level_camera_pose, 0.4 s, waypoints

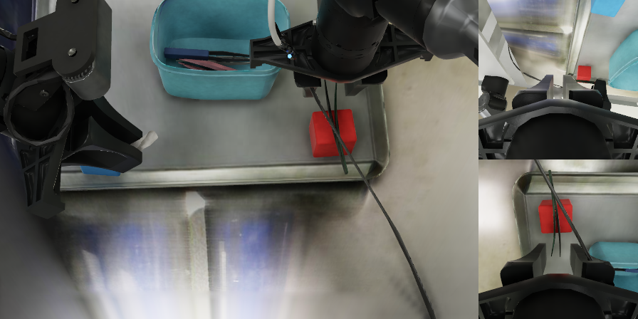R 106 655 365, 0 99 10, -100 1 -5, 32. L -82 571 255, 66 75 -5, -7 12 99, 11. Camera 713, 2 92 39, 100 -3 0
R526664341500599510400501495032 L479643314566575495493512599011

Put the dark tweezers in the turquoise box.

R526662343499599513400500497032 L479643314566575495493512599004
